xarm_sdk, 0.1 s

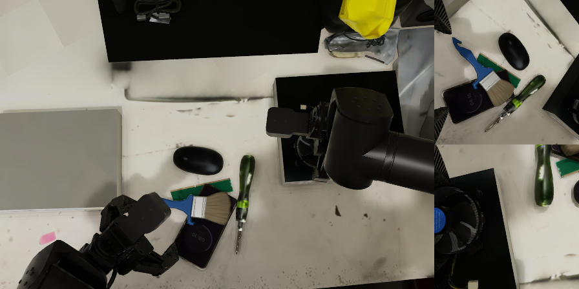R 361 -206 70, 0 -1 -100, 95 -32 0, 92. L 271 142 138, 22 -36 -91, -86 -50 -1, 95. Camera 214 40 1117, 19 -4 -98, -20 -98 0
right.set_servo_cartesian([361.0, -206.3, 69.6, 179.9, 0.4, 71.2])
right.set_gripper_position(823)
left.set_servo_cartesian([271.4, 142.3, 137.8, -179.5, -25.0, -60.0])
left.set_gripper_position(850)

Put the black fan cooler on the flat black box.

right.set_servo_cartesian([361.3, -206.0, 69.6, 179.9, 0.4, 71.2])
right.set_gripper_position(455)
left.set_servo_cartesian([277.8, 126.3, 131.2, -177.8, -20.8, -69.2])
